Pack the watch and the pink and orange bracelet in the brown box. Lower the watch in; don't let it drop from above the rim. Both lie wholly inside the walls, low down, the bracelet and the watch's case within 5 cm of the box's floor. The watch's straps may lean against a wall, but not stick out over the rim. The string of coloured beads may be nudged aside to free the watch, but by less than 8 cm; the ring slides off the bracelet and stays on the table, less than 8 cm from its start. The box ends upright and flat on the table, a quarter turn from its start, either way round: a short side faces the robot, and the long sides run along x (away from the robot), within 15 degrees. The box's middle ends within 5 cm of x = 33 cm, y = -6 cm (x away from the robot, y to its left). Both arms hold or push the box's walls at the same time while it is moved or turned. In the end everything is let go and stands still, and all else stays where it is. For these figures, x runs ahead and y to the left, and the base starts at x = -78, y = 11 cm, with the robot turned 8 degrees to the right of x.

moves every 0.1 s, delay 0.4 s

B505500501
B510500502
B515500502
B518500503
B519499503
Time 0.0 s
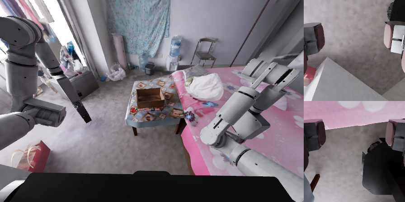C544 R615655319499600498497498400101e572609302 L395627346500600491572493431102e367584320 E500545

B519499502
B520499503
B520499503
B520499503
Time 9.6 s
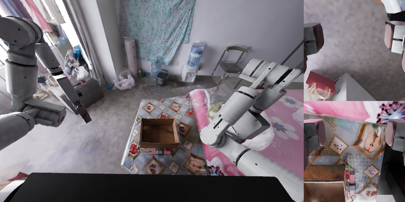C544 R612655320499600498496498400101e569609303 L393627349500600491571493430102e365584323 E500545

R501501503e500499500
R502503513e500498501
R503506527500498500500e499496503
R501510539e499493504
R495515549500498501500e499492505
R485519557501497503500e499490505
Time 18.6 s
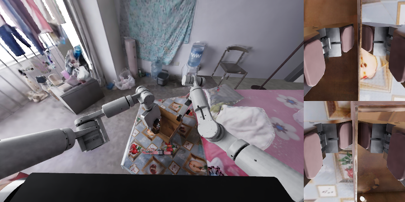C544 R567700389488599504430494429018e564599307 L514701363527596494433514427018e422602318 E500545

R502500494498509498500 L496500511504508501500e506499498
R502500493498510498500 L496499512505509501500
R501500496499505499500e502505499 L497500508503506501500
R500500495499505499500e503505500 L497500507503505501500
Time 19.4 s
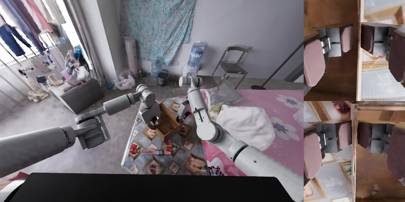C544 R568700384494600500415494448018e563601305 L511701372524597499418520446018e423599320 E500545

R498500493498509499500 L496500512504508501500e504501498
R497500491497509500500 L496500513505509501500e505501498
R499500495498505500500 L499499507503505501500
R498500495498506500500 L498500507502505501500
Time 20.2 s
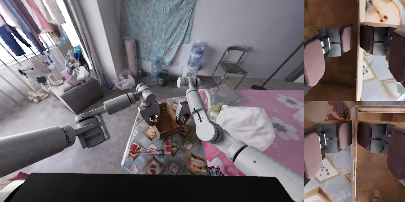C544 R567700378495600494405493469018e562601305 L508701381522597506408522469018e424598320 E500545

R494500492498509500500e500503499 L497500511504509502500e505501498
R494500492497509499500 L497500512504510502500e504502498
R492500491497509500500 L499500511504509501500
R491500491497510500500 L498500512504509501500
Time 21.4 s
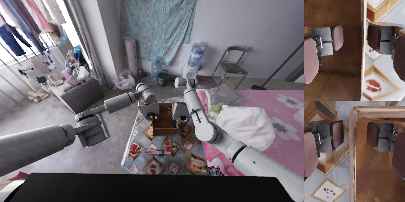C544 R559700369491599487400492502046e561600304 L506700393520597515402520504049e424596321 E500545

R512462496503502508508 L496463480499501500508
R518468486504503516500 L499468471
R522475479504504518500 L502472467499501501500
R525477478504504518500 L502475463498501501500
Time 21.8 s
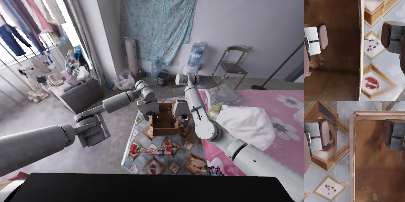C544 R560692369491599486400491502097e561598305 L504692390519597514402519504099e423597321 E500545

R525478477504505517500 L503475463498501501500
R526477476504505517500 L503475463498502501500
R525477476504505518500 L503475463
R526477477504505518500 L504475462499502501500
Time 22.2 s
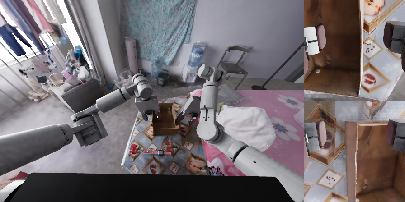C544 R567677363469595493405469502101e564601305 L503678378519597512402518504102e419597322 E500545

R516488487502503510500e517494509 L503486479
R506499498500502502500e500492505 L502496496e498497502
hold
hold
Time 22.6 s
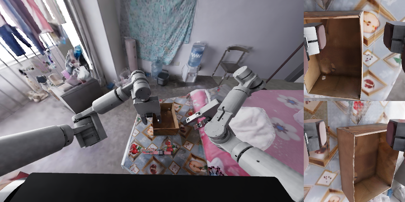C544 R576666352444583502417444503101e575604308 L503667362517598509401517505102e420598321 E500545

R500501499
hold
hold
hold
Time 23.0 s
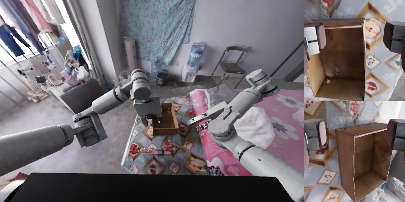C544 R579665350440580504420440504101e579603309 L504665358517598508402516506102e421597321 E500545

hold
L502503498499498498500e499505498
L510511491496493495500e498516493
L519522481492487491500e498529485
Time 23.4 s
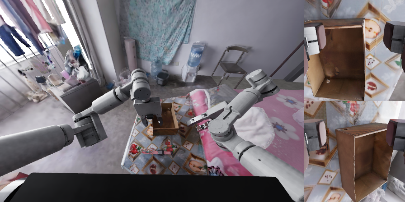C544 R579665350440580504420440505101e579603309 L504665358517598508402516506102e421598321 E500545

L526529473489482487500e496541476
L529534468485477485500e495550467
L528537465482472485500e496554458
L525538464479468485500e495555449
L520538465477467486500e494553441
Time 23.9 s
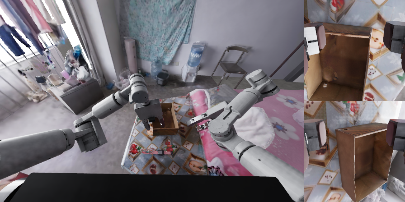C544 R579665350440580504420440505101e579603309 L510671352526597504404526490102e420606316 E500545

L512538468477465488500e494548436
L505538470477465489500e494542432
L497537472477468492500e494533434
L491534476479471494500e496524440
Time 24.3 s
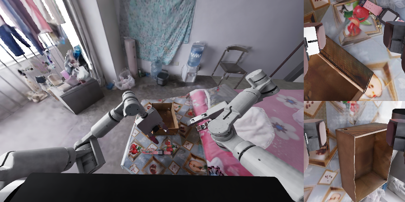C544 R579665350440580504420440505101e579603310 L521686339547588494428535441102e417628297 E500545

L489529480483476496500e496517447
L489523483487482498500e497511460
L493513490493490499500e498506476
L497506495498497499500e499502490
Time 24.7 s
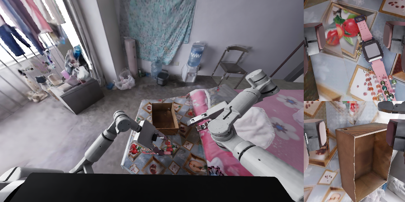C545 R581667349440580503420440503101e582606308 L525703326562578495474515404102e417647267 E500545

hold
hold
hold
hold
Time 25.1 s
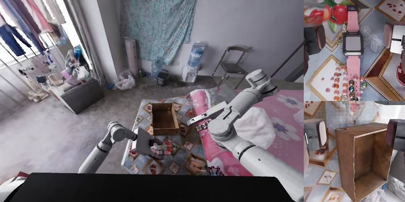C545 R581667349440580503420440503101e582606308 L521711321565576498497500400102e416651253 E500545

L500507496500502500500e498500501
L501520488500506500500e493501502
L500523487500506500500e491501503
L499512494e495500502
L499503499
hold
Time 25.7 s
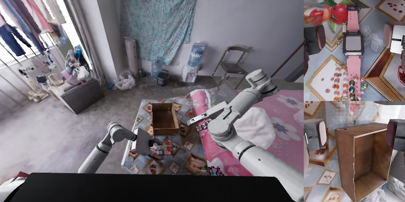C545 R581667349440580503420440503101e582606308 L521713319566575497495500400102e415651252 E500545

hold
hold
L500500500500500501484
L500500500499500501484
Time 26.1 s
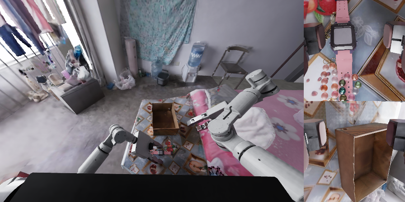C545 R581667349440580503420440503101e582606308 L521719316565576494491499400102e413652252 E500545

L501500500499500500483e484500512
L500501501500500500485e479500512
L496504500501501501493
L500503500
L501502500499500500507e484499511
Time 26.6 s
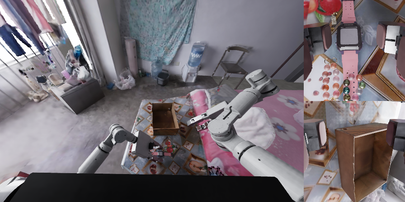C545 R581667349440580503420440503101e582606308 L521718317565575494491499400072e413652253 E500545

L501502499e481499513
L499503499
L500503499500500500496
L501502499
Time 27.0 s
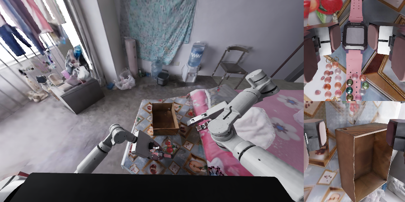C545 R581667349440580503420440503101e582606308 L521719317565576494491500400054e409652255 E500545

L500502499499500500512e486498509
Le485498511
L499503500
L500503499
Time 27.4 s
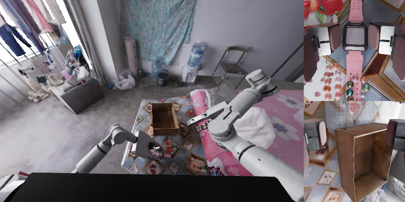C545 R581667349440580503420440503101e582606308 L521720317565576494491500400050e406652257 E500545

L500502498499499500495
L500502499499499500494
L500502499499500500509e488498509
L500501499e487498509
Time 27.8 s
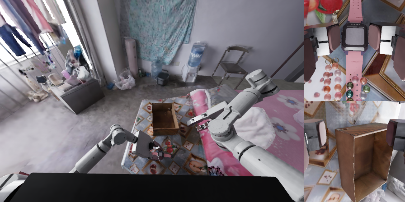C545 R581667349440580503420440503101e582606308 L521720317565576494490500400050e404651258 E500545

L499501500
L500502498499500500507
L500501498499500500505
L500500499500500500505
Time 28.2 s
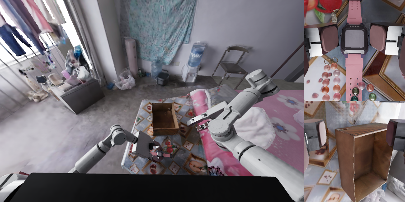C545 R581667349440580503420440503101e582606308 L521721317565576494491500400042e402651259 E500545

hold
L500501499499500500505
L500501499500500500507
L499500500500499500505
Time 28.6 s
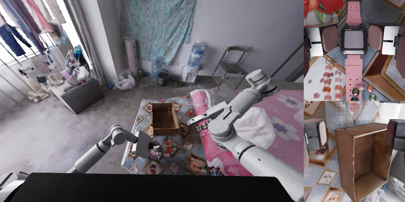C545 R581667349440580503420440503101e582606308 L521721318565575494490500400041e402651260 E500545

L499500500
L500500500500500500506
L500500500500500500507
L500500500500500500505
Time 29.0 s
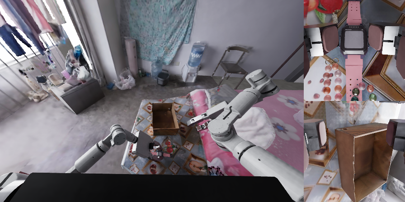C545 R581667349440580503420440503101e582606308 L521721317565575494490500400041e401651260 E500545

L501497499
L503494498500500500505
L505489496500500500505
L506485495
L507481495500500500505
L507478496500500500505
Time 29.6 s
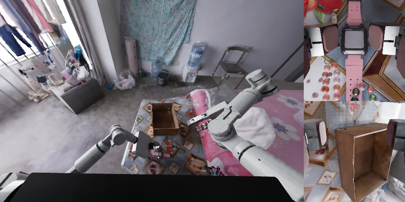C545 R581667349440580503420440503101e582606308 L521721317565576493491499400041e401651260 E500545

L508475496501500500505e499498508
L508474496501500500506e499498509
L507466497500500500506
L509458499499500500505
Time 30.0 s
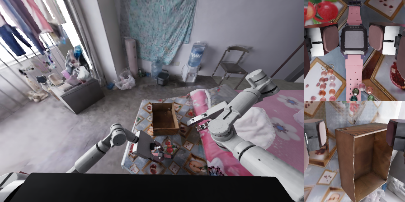C545 R581667349440580503420440503101e582606308 L523715314564576493490499400041e403651261 E500545

L511454504499502501500
L510454508498503502505
L510454511498503502507e513474548
L510454512498503502507e509469550
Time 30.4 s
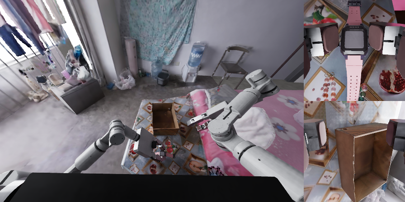C545 R581667349440580503420440503101e582606308 L526702313564577493491498400041e405649267 E500545

L508455514498503502505
L508455512497503502505
L506473507499501501505e504476527
L503492504501500500505e493491512
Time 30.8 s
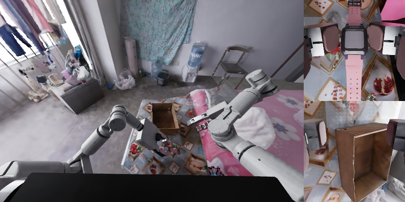C545 R581667349440580503420440503101e582606308 L531682315561578487486494401041e413640283 E500545

L498502501500500501505
L500500500500500500505
L500500500500500500505
L500500500500500500505
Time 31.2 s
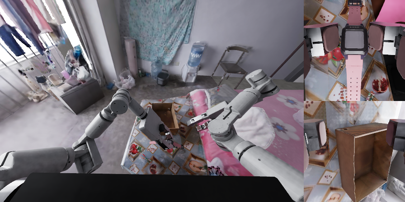C545 R581667348440580503420440503101e582606308 L534667318560578483483491402041e418629297 E500545

L500500500500500500505
L500500500500500500505
L501501505500498500507e500499501
L504505519499492502507e501496504
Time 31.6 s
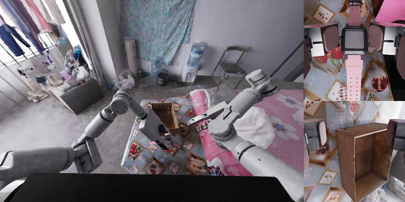C545 R581667349440580503420440503101e582606308 L533668318559579482483491402041e417629297 E500545

L508509536499486504505e503490509
L510511551499481505505e504486514
L510511564500476506505e505482516
L507510574502473505500e506480517
L504507581503473504505e505479517
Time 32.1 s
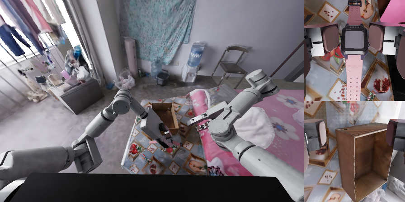C545 R581667349440580503420440503101e582606308 L534670324558580487492489401041e417628299 E500545

L500503583504473502505e507477517
L498496580506475501500e505479515
L496492571507479500505e506479513
L495489561507483499505e504483511
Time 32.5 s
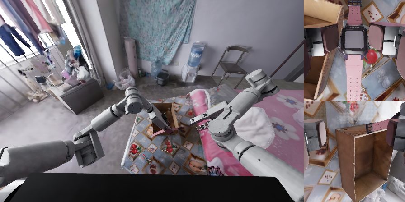C545 R581667349440580503420440503101e582606308 L539674354553584509531490405042e419620305 E500545

L495491546505487499505e504486508
L497494526503493499505e503491505
L499497509501498500505e501497502
L500500502500500500505
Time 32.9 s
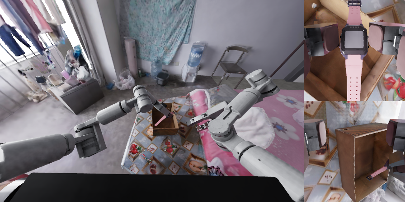C545 R581667349440580503420440503101e582606308 L538673387545582534563498422042e422612311 E500545

L501500500500500500505
L500500500500500500505
L500499500500500500505
L499500500500500500505
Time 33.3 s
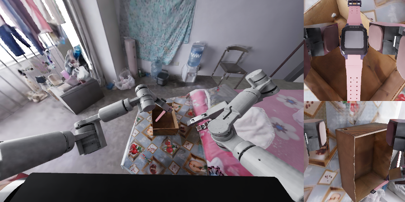C545 R581667349440580503420440503101e582606308 L537670397543581541570500428041e422609313 E500545

L500500500500500500505
L500500500500500500507
L501512503500500500506e502504497
L501545506500498501505e507512490
L501579505499498503505e513521482
L498596498499499505505e516523478
L496590490499500505505e514521479
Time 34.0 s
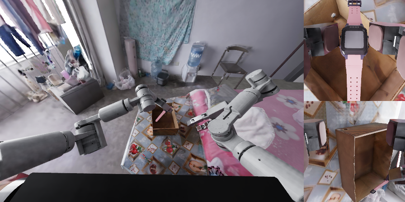C545 R581667349440580503420440503101e582606308 L538671397543580541570500428041e423609312 E500545

L496561488499501503505e509514485
L498525493499500501505e503506494
L500504498500500500505
L501499500500500500506
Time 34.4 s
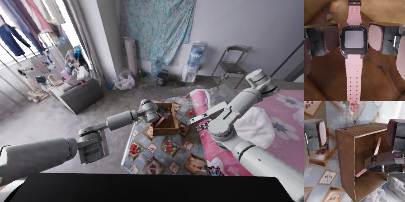C545 R581667349440580503420440503101e582606308 L537703399538582542571503430041e427616306 E500545

L500500500500500500505
L500500500500500500505
L500506501500500500505
L500511501
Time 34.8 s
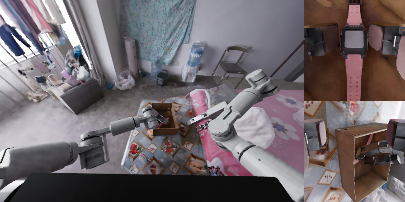C545 R581667349440580503420440503101e582606308 L537714396537583541571504429041e429620303 E500545

L499510500500500500514
L500506500500500500514e509507489
L500503499500500500513e510507489
L502501497499500500513
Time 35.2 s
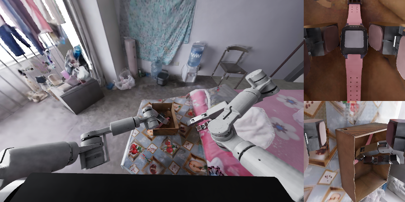C545 R581667349440580503420440503101e582606308 L537715397537583542571504429041e429620302 E500545

L500496499
L500492500
L500479501500500500506
L500467500500500500507
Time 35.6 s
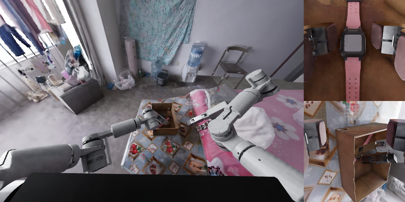C545 R581667349440580503420440503101e582606308 L537718396537583542571504429061e431622300 E500545

L501456501501500499506e499496504
L501450501e500492507
L500447501500500500540
L498447502500500500540
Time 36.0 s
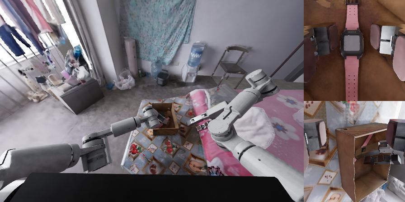C545 R581667349440580503420440503101e582606308 L537711396536584541570504429063e431621300 E500545

L485453503501500500511
L471459502
L462467503e467497513
L458471503e464496513
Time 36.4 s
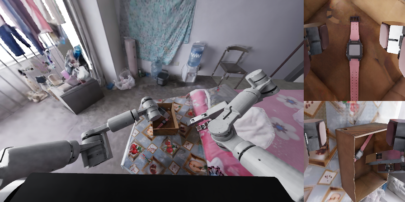C545 R581667349440580503420440503101e582606308 L536691396536584541571504430097e430617304 E500545

L456470504
L457471503
L456471503
L456471503
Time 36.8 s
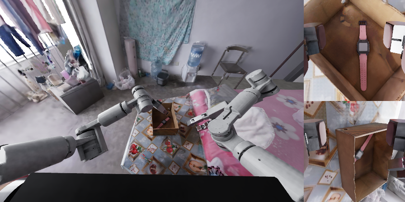C545 R581667349440580503420440503101e582606308 L524674396537583541571504429102e421615309 E500545

L457471504
L457471504
L457471503e469488507
L456471503e469486506
